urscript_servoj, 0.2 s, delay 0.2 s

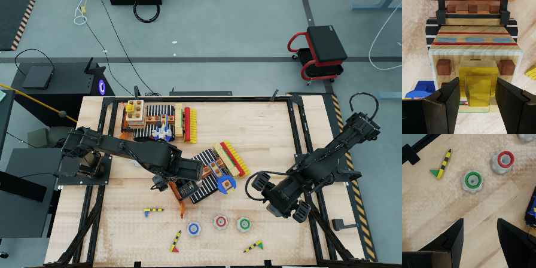R joints 36 82 81 -71 1 -15, -175 -209 221, -20 24 -95, 63 77 7, 30. L joints -13 106 102 -74 -9 137, -64 71 195, 14 -22 -96, 86 51 0, 31. Camera -304 19 1016, 43 -1 -90, -1 -100 0
servoj([0.6270, 1.4321, 1.4196, -1.2387, 0.0143, -0.2662]) # right
rq_move(159) # right
servoj([-0.2349, 1.8566, 1.7746, -1.2943, -0.1642, 2.3876]) # left
rq_move(156) # left

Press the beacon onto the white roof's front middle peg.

rq_move(157) # right
servoj([-0.2356, 1.8415, 1.7059, -1.2358, -0.1645, 2.3939]) # left
rq_move(255) # left
